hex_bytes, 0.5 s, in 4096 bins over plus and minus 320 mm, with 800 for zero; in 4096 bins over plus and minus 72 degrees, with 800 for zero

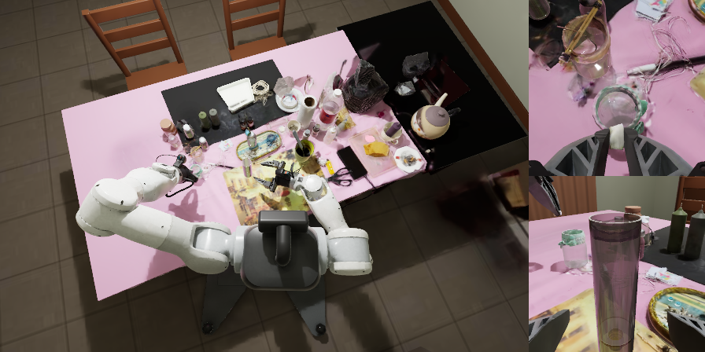R -4 1181 406, -90 26 35, 37 0 93, 67. L -314 1147 393, 16 89 42, 93 0 -37, 10. Camera 1272, 1 95 31, 100 -1 0

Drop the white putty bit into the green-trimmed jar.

7FD7F29297FB8038003EF84D8048C4800804804FFF
